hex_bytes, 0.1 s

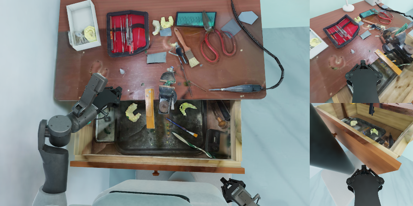R 95 1049 -114, -57 58 59, 72 0 69, 0. L -250 907 196, 47 67 58, 79 -1 -62, 0. Camera 952, -14 98 16, 99 14 0

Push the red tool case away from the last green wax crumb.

800800800800800800FFF8AB79D8D97FB7CE7FAFFF
